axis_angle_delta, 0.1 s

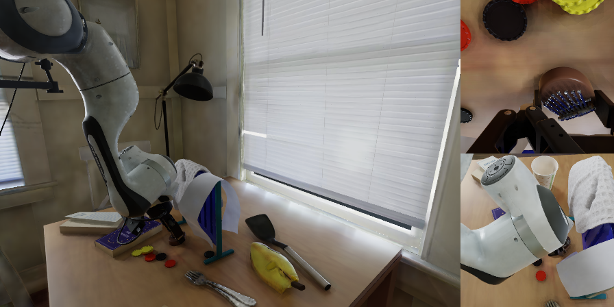R 585 137 15, 40 -7 -91, 17 99 0, 58. Camera 192 -506 481, 69 69 -24, 71 -71 -1

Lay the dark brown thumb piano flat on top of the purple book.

position: -0.5 0.0 0.9; gripper: 1.8
